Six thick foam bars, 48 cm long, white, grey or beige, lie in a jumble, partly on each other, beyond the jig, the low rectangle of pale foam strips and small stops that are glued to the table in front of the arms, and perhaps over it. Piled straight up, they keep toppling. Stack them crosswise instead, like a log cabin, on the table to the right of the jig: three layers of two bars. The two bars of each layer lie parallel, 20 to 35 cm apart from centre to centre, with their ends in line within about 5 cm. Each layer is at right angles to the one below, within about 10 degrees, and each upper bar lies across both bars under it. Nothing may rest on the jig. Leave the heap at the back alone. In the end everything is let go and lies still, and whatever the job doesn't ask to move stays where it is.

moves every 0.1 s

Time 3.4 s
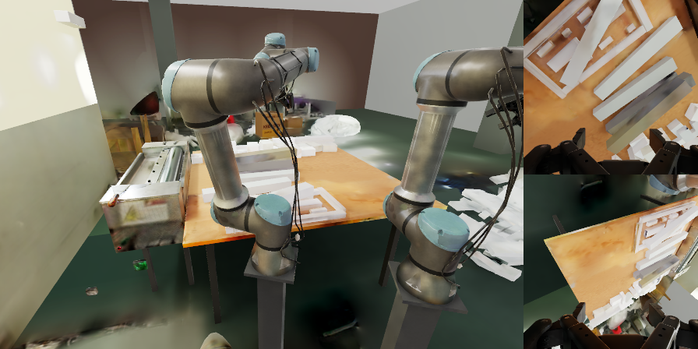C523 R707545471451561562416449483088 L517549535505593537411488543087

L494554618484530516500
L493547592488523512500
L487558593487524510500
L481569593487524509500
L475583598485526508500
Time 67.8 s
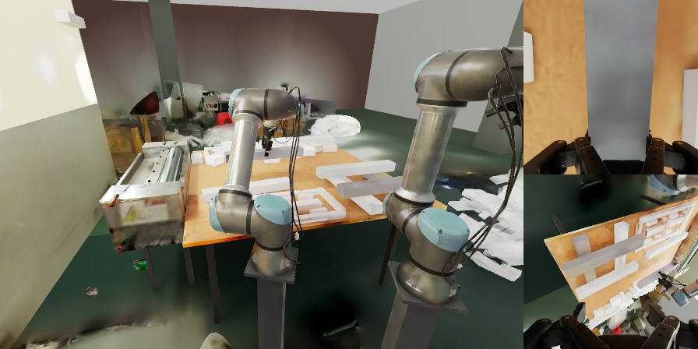C523 R707545471451561562416449483088 L506619603483599496522500402064

L646499517500539499490
L613500510500530499490
L655499503500540499490
L622500500499531500490
L667500488499543500490
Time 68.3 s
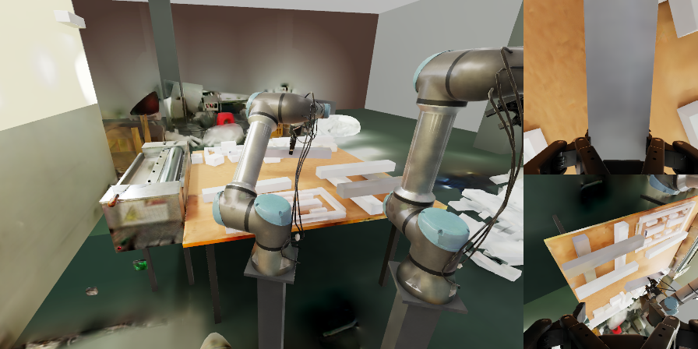C523 R707545471451561562416449483088 L546618607484599502486500401064

L631501488499533500490
L673500471500545500490
L635501474500535500490
L600501478500526500490
L633501460500535500490
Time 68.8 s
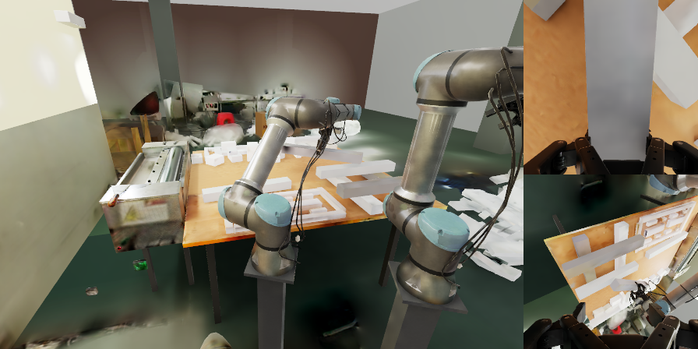C523 R707545471451561562416449483088 L589617601487599508450500413064

L603502467500527500490
L649501442500540501490
L618502451500532501490
L647501428500540501490
L612502442500531501490
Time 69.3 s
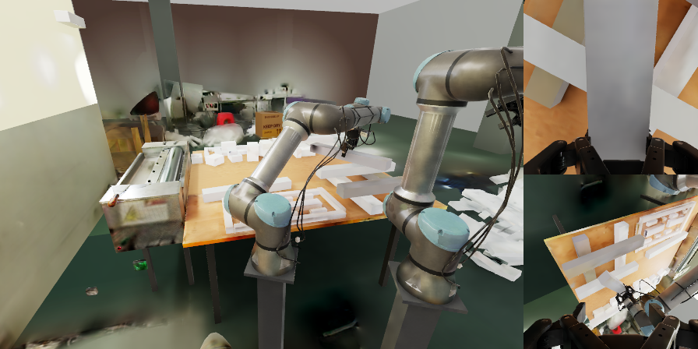C523 R707545471451561562416449483088 L627617588490599512423500436064

L629502424500536501490
L596502440500527501490
L604502428500531501490
L598502426500530501490
L583503435500526500490
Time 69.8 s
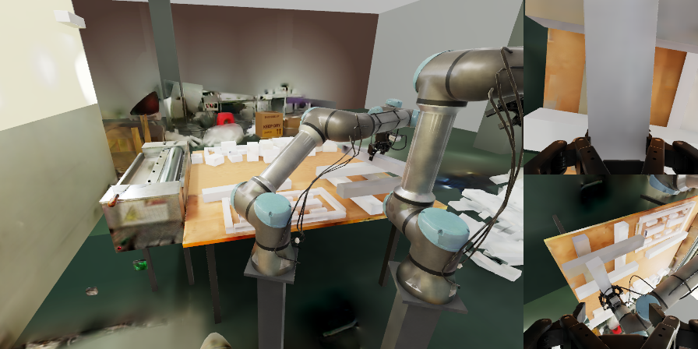C523 R707545471451561562416449483088 L660617568494599515407500464064

L560503451500519500490
L536503469500511500490
L519503483500506500490
L509503492
L504503497
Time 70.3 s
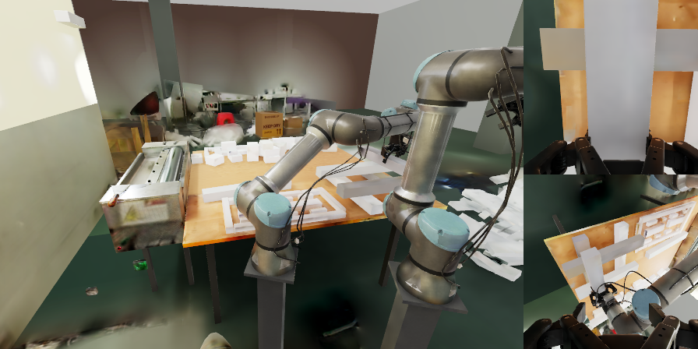C523 R707545471451561562416449483088 L672616558496599516403500475064

L502503499
L501504500
L500503500
hold
hold
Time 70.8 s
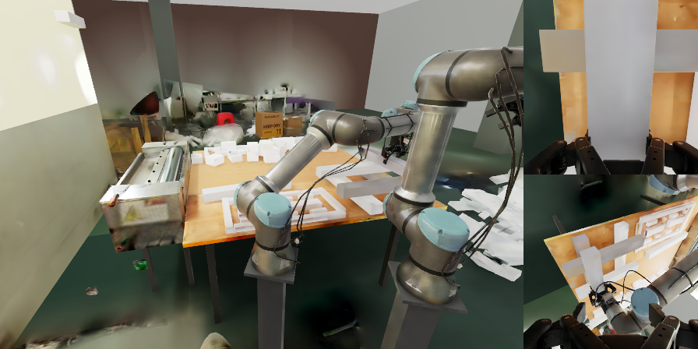C523 R707545471451561562416449483088 L672617558496599516403500476064

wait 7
L500504502
L499510502
L499513503501500500490
L499514502
L500513501
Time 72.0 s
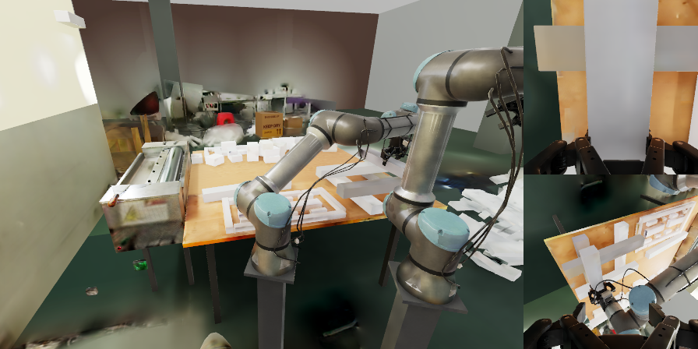C523 R707545471451561562416449483088 L672620558496599516403500476064

L500509501501500500524
L500505501501500500524
L500501500500500500524
L500497500500500500524
L501490500500500500523
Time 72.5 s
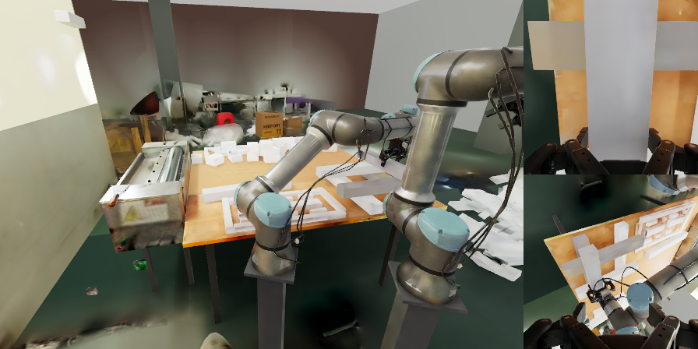C523 R707545471451561562416449483088 L672622559496599517403500476084

L501484500500500500507
L501480500
L501477500
L500476499
L500476499
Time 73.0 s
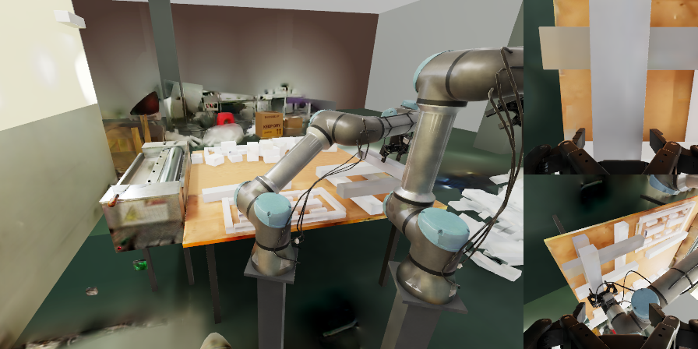C523 R707545471451561562416449483088 L672616559496599517403500476088

L500476499
L500480499
L501486500
L501492500
L501497500
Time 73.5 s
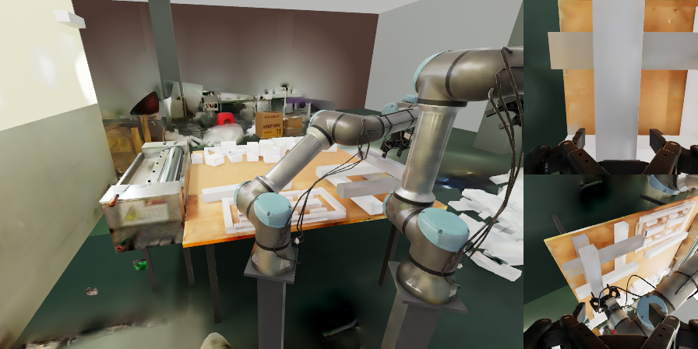C523 R707545471451561562416449483088 L672610559496599517403500476088

hold
hold
hold
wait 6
L496500502
L486501510500497500500
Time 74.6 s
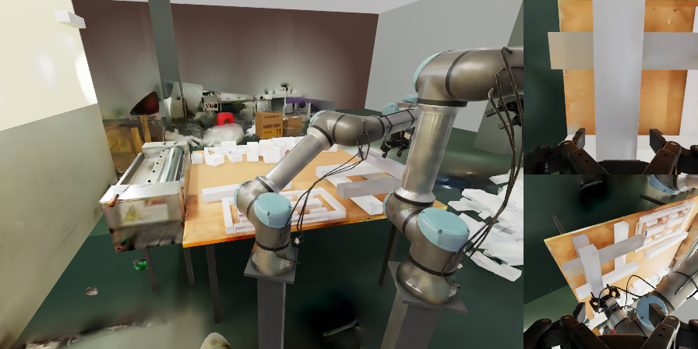C523 R707545471451561562416449483088 L672611559496599517403500476088

L469501522500492499500
L447500537499486499500
L423502550499480498500
L398504559498474497500
L374507565498469497500
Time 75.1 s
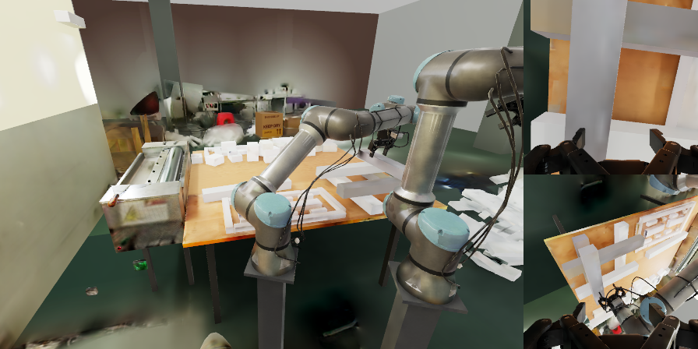C523 R707545471451561562416449483088 L655613570494599515408500461088

L396505551498475497500
L379507549498472497500
L361510545498468496500
L386508534499474497500
L363511531499469497500
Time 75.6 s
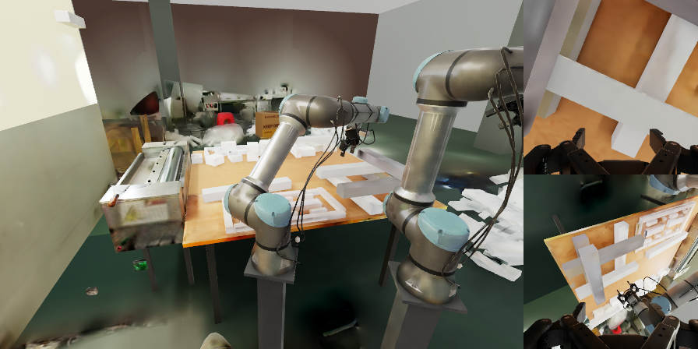C523 R707545471451561562416449483088 L618616584493599511423502436088

L397507520499477498500
L372511516499472497500
L348514507498466496500
L373512503499472497500
L352516492498467496500
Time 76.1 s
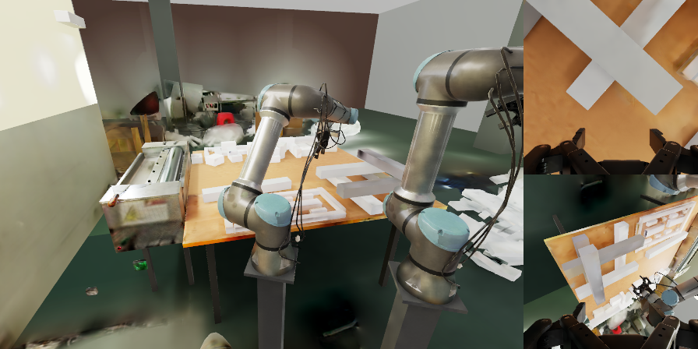C523 R707545471451561562416449483088 L579620588493600507446502416088

L391511490499476497500
L371515479499471497500
L356519465499466497500
L381516468499472497500
L370519454499468497500
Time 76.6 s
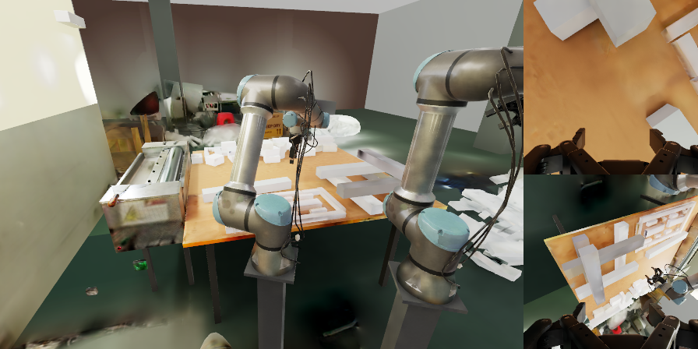C523 R707545471451561562416449483088 L541625581495600504473502404088

L406514463499476497500
L395517451499473497500
L389519438499470497500
L411516448499476498500
L408518438499474497500
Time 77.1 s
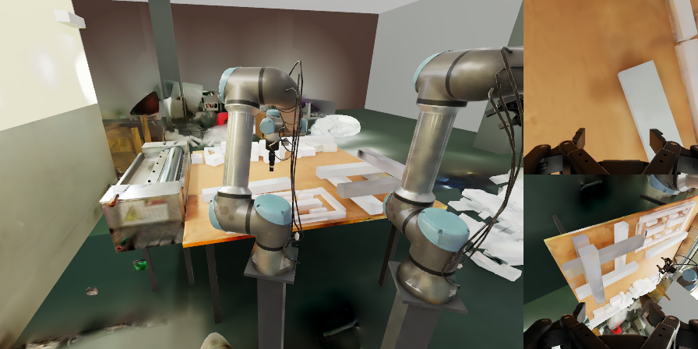C523 R707545471451561562416449483088 L509631566497600501501501400088

L412518433500474497500
L415519428500473497500
L423518429500474498500
L437516437500478498500
L455512451500484499500
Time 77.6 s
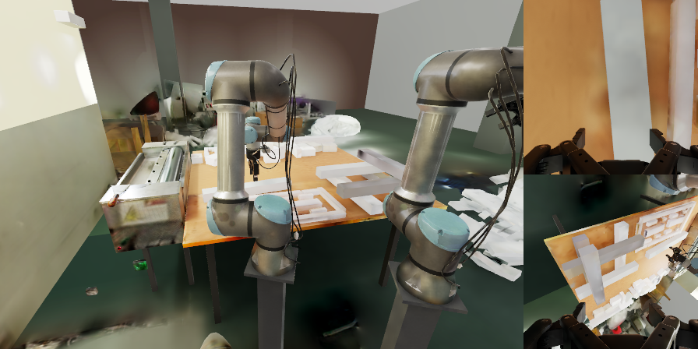C523 R707545471451561562416449483088 L486636546499600500527500404088

L471507468500489499500
L484503481500494499500
L492501491500497499500
L496500496
L498499498
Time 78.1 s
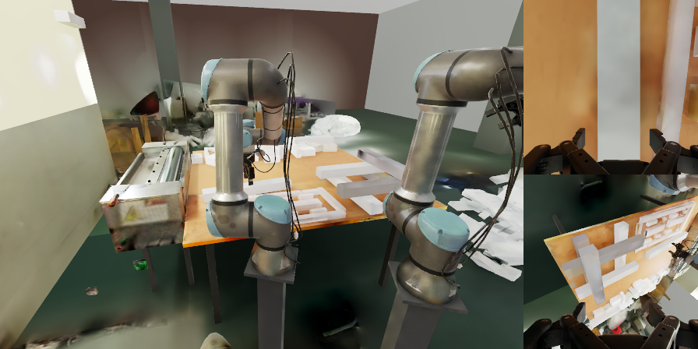C523 R707545471451561562416449483088 L481638539500600500533500406088

L499499499
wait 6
L500506500
L500512500
L500518500
L499523500
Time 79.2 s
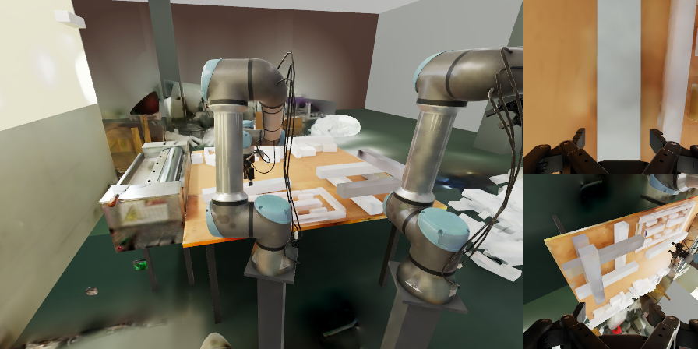C523 R707545471451561562416449483088 L481640539500600500533500406088

L499525500500499501500
L499526500
L499522500
L500518500
L500515499
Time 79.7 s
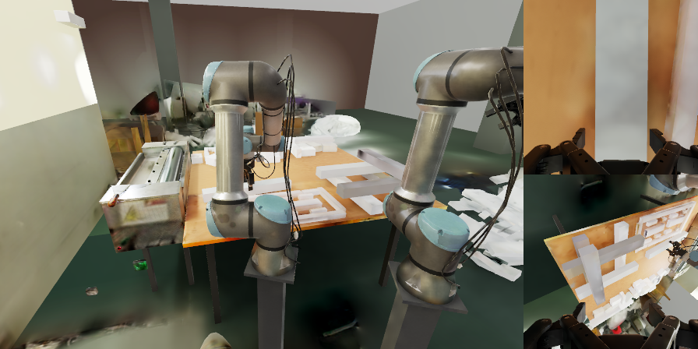C523 R707545471451561562416449483088 L480646539500600501534501406088

L500511499500500500460
L500508499500500500460
L500505499500500500460
L500503500
L500496500499500500460
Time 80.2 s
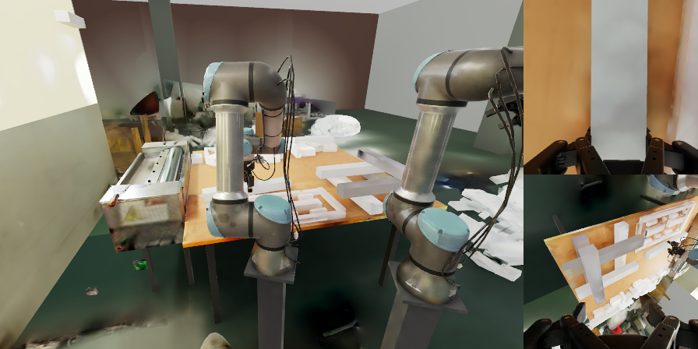C523 R707545471451561562416449483088 L480648539500600501534501406063

L500490500499500500460
L500484500499500500460
L500479500500500500460
L500476500500500500460
L500475500
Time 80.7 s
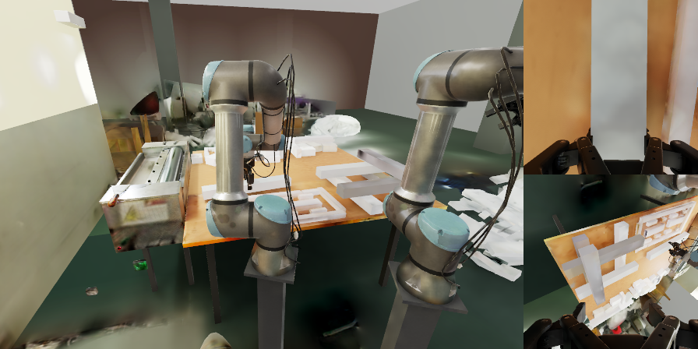C523 R707545471451561562416449483088 L480643539500600500534500406061

L500480500
L500480500
L500479500
L500478500
L500476500
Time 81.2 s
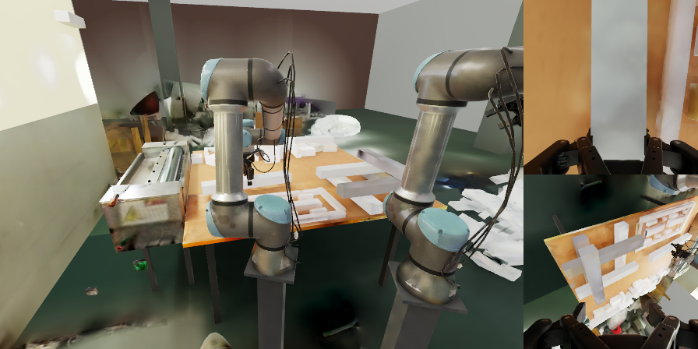C523 R707545471451561562416449483088 L480637539500600500534500406061

L500475500
L500475501
L500480501
L500480501
L500479500
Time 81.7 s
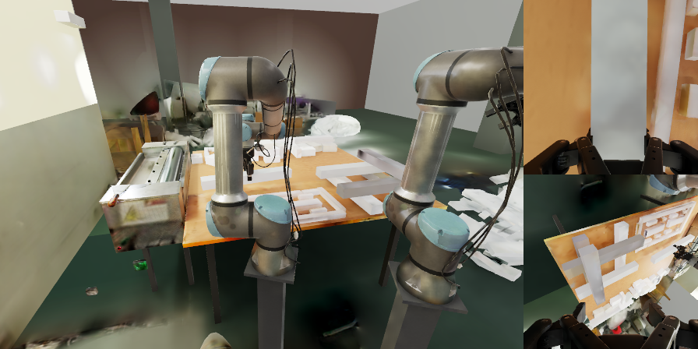C523 R707545471451561562416449483088 L480630539500600500534500406061

L500477500
L500476500
L500475500
L500475500
L500480500
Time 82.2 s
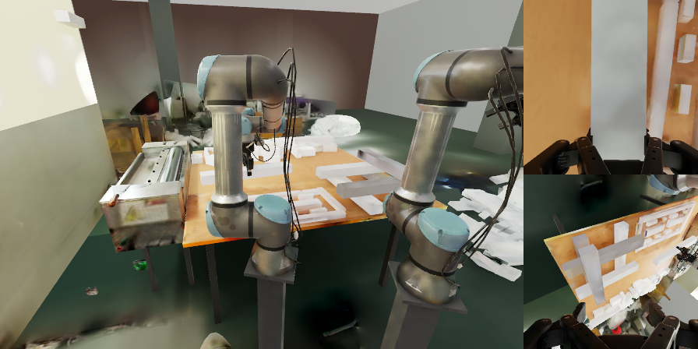C523 R707545471451561562416449483088 L480624539500600500534500406061

L500486500
L500491500
L500495500
L500497500
hold
